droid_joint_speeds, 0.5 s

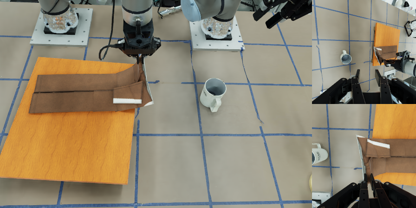R joints 119 -85 103 -109 -88 25, 378 2 221, -2 4 -100, 6 -100 -4, 11. L joints -67 -82 -84 -115 65 26, 436 294 447, 1 -46 -89, 0 -89 46, 43. Camera 869 5 799, -49 7 -87, 2 100 7

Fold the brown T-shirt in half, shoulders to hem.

[-0.27, -0.20, -0.01, 0.23, 0.06, -0.27, 1.00, 0.00, 0.00, 0.00, 0.00, 0.00, 0.00, 0.51]
